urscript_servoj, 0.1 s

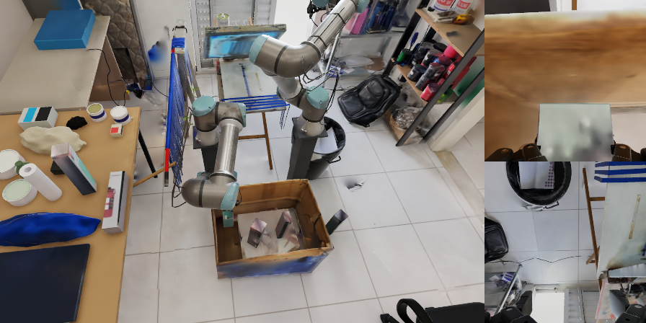R joints 44 -127 111 -95 -71 -41, 372 -348 426, 48 -2 -88, 3 100 -1, 88. L joints 257 8 124 -202 -96 -11, -180 210 -457, 35 2 -94, -1 -100 -2, 63. Camera -1037 220 1119, 60 -7 -79, -12 -99 0
servoj([0.7629, -2.2155, 1.9336, -1.6662, -1.2351, -0.7106]) # right
rq_move(0) # right
servoj([4.4907, 0.1388, 2.1695, -3.5285, -1.6708, -0.1926]) # left
rq_move(70) # left

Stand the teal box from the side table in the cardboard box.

servoj([4.4774, 0.1806, 2.1523, -3.5571, -1.6763, -0.2064]) # left
rq_move(185) # left
